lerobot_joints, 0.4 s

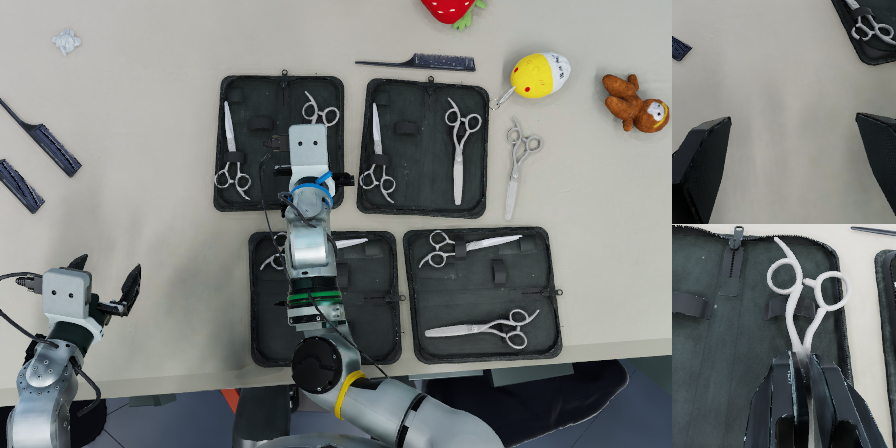R joints -80 45 -65 28 -62 38 -5, 428 -21 38, 78 -11 -62, -6 -99 10, 11. L joints 27 57 47 -32 -58 50 -13, 267 273 92, 81 -22 -54, -26 -97 0, 70. Camera 152 -9 845, 19 -4 -98, -9 -100 2
{"right_j1.pos": -79.8, "right_j2.pos": 44.9, "right_j3.pos": -65.4, "right_j4.pos": 28.2, "right_j5.pos": -62.5, "right_j6.pos": 38.1, "right_j7.pos": -4.7, "right_grip.pos": 13, "left_j1.pos": 26.8, "left_j2.pos": 57.3, "left_j3.pos": 46.7, "left_j4.pos": -31.7, "left_j5.pos": -58.0, "left_j6.pos": 49.6, "left_j7.pos": -13.4, "left_grip.pos": 86}

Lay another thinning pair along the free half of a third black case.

{"right_j1.pos": -78.3, "right_j2.pos": 44.1, "right_j3.pos": -65.6, "right_j4.pos": 31.6, "right_j5.pos": -61.4, "right_j6.pos": 32.8, "right_j7.pos": -7.1, "right_grip.pos": 0, "left_j1.pos": 26.8, "left_j2.pos": 57.3, "left_j3.pos": 46.7, "left_j4.pos": -31.7, "left_j5.pos": -58.0, "left_j6.pos": 49.6, "left_j7.pos": -13.4, "left_grip.pos": 86}
